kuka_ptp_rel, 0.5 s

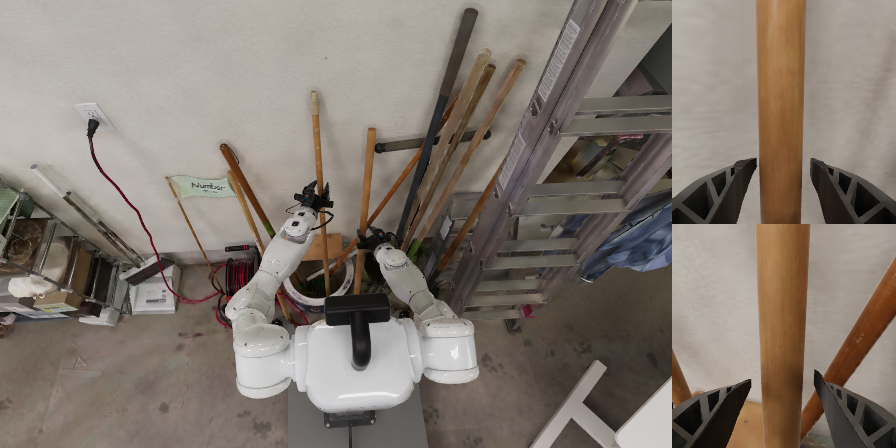R joints -71 -76 56 -48 33 -5 6, 576 -102 650, 84 35 -40, 31 -94 -17, 49. L joints 55 -70 -43 -63 -44 0 5, 672 64 858, 91 -37 -18, -36 -93 7, 40. Camera -143 42 2003, 49 -2 -87, -6 -100 -1

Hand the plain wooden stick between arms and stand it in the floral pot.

R: PTP_REL {A1 4.36, A2 -3.24, A3 -0.37, A4 8.78, A5 -0.34, A6 -2.82, A7 1.94}
R: GRIP(50.1)
L: PTP_REL {A1 6.13, A2 6.60, A3 -1.16, A4 -12.89, A5 -0.97, A6 2.30, A7 3.65}
L: GRIP(41.3)
